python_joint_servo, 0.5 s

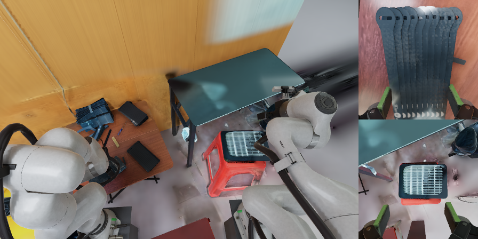R joints -4 -63 -8 -161 -2 126 -6, 347 -446 389, 47 2 -88, -1 -100 -2, 91. L joints 42 -7 -52 -175 -34 167 -106, 277 388 27, -2 -2 -100, 75 67 -2, 89. Camera -152 -7 1140, 57 -3 -82, -6 -100 -1
right.servo_j([-0.067, -1.091, -0.145, -2.801, -0.039, 2.192, -0.107])
right.gripper.move(0.091)
left.servo_j([0.737, -0.128, -0.903, -3.055, -0.589, 2.920, -1.850])
left.gripper.move(0.089)

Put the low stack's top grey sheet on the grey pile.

left.servo_j([0.739, -0.126, -0.905, -3.051, -0.596, 2.920, -1.844])
left.gripper.move(0.078)
